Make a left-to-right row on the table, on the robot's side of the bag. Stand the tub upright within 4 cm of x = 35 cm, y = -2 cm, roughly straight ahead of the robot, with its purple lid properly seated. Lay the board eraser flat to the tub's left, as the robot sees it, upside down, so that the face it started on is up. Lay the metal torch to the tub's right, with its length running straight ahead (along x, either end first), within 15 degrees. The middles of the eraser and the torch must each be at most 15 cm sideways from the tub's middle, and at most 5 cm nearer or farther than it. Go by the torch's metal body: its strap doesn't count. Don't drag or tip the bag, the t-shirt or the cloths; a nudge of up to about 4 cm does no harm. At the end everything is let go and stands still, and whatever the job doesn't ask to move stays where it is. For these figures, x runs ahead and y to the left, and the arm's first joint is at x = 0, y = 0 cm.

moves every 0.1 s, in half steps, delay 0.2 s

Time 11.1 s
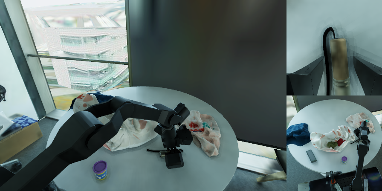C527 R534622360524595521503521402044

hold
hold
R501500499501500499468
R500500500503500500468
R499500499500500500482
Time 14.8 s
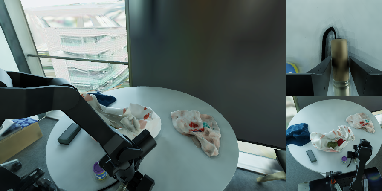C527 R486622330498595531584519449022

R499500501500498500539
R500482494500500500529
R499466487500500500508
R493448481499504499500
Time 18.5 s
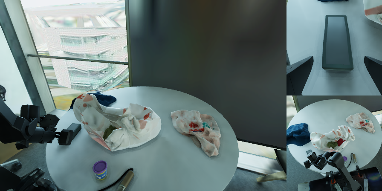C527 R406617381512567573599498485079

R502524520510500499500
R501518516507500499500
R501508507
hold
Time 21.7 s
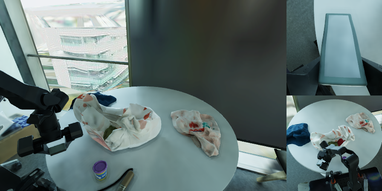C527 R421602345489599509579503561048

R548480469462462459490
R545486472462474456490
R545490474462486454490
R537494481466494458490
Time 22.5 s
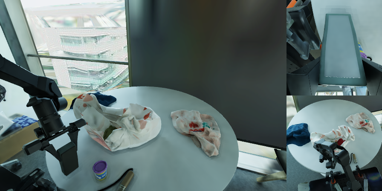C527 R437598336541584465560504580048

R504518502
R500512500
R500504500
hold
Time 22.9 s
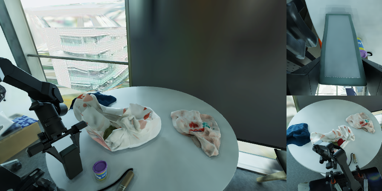C527 R437601336546580461561504579048

hold
R497506500500500500509
R497510503
R490512507
R486510511500500500509
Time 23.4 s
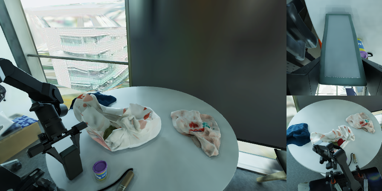C527 R437602336546580461560504580049

R480508516
R477506519
R471510522
R468512525501498499500
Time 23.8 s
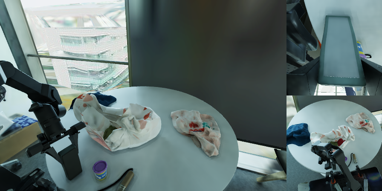C527 R434603339547579461560504580051

R464520526500496500500
R462526527500496500500
R468534525499496499500
R473538520499496499500
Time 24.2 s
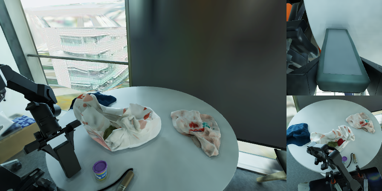C527 R427606344548579463558503582051

R491542511
R506542503499498499500
R513538499
R511534498
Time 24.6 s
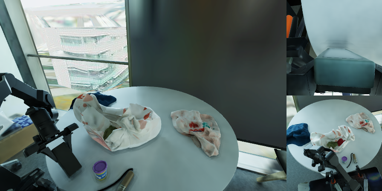C527 R425614347549579464557503582051

R509528497
R506526497
R503520500
R500518500
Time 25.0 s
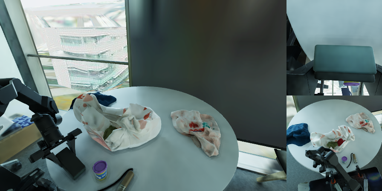C527 R426619346550579464556503582050

R499510501
hold
hold
hold
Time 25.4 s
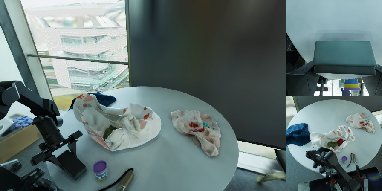C527 R426622346550579463556503582050

hold
R500500500500500500534
R500498500501500499534
R490482504503500503522
R479468506505500509500
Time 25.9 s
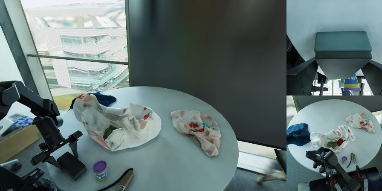C527 R426621347550579464556503583084

R477444502512502519500
R482428495518502525500
R490424487520504530500
R496426484522504532500
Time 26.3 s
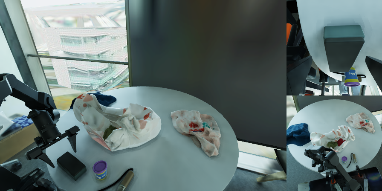C527 R423612347540586469557502582083

R501442483519504526500
R499454487515502522500
R499476493507500510500
R500492497
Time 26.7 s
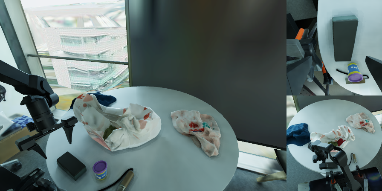C527 R422599345523595481559502581083

hold
hold
hold
hold
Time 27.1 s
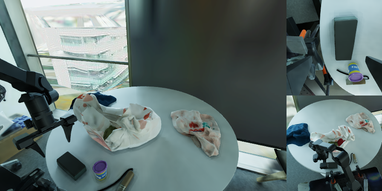C527 R422598344521596482558503581083

hold
hold
hold
hold
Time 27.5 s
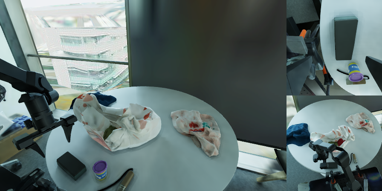C527 R422598344521596482559503581083

hold
hold
hold
hold
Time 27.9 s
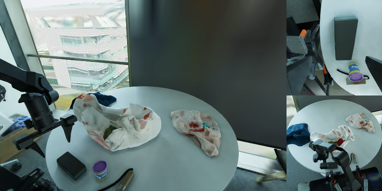C527 R422598344521596482559503581083

hold
hold
hold
hold
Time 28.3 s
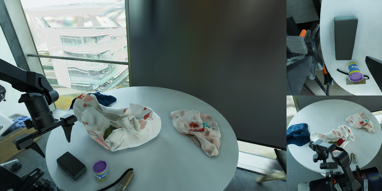C527 R422598344521596482559503581083

done
